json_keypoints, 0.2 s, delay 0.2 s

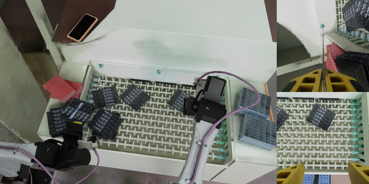R 294 -353 426, 52 0 -85, 7 -100 4, 55. L 195 89 328, 96 -1 -29, -29 11 -95, 2. Camera -147 -201 1213, 51 8 -86, 15 -99 0
{"right": {"points": [231.0, -353.3, 528.4, 291.3, -315.6, 424.7, 296.2, -390.2, 427.5]}, "left": {"points": [80.3, 90.1, 363.1, 192.0, 90.5, 317.9, 198.3, 88.1, 339.1]}}

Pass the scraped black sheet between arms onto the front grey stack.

{"right": {"points": [250.1, -307.9, 506.5, 326.2, -272.5, 413.1, 356.4, -332.4, 444.4]}, "left": {"points": [109.7, 70.4, 377.3, 217.4, 32.6, 339.1, 221.9, 31.1, 358.5]}}
